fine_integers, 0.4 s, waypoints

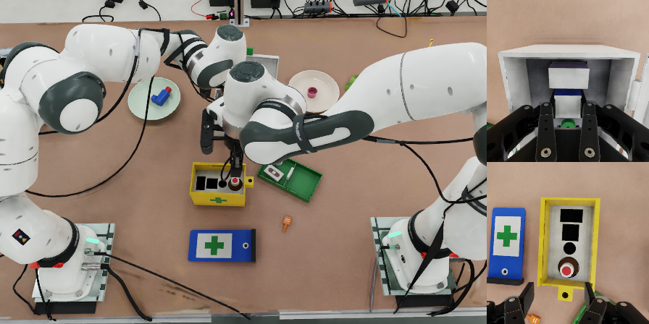R 183 25 204, -12 11 -99, 99 -2 -12, 64. L 452 30 86, -1 1 -100, 99 -13 -1, 33. Camera -231 7 1070, 44 -1 -90, -3 -100 0
18277,2451,20355,-21317,-20828,163,6362,45224,2953,8553,-23576,-20598,-14,3285

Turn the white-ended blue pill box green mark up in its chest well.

19965,-97,27070,-18444,-19050,-1402,6353,45196,2946,9579,-23659,-20588,12,0
